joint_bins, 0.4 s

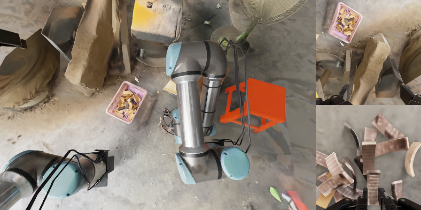R joints 93 -19 149 -231 -92 21, 288 -167 -429, 19 -2 -98, 32 95 4, 21. L joints 73 -126 111 -103 -82 -15, 375 366 239, 50 -2 -87, 0 100 -2, 88. Camera 80 -1 566, 29 -7 -96, -9 -100 4

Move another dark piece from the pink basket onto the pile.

128 128 128 128 128 128 106 128 128 128 128 128 128 255
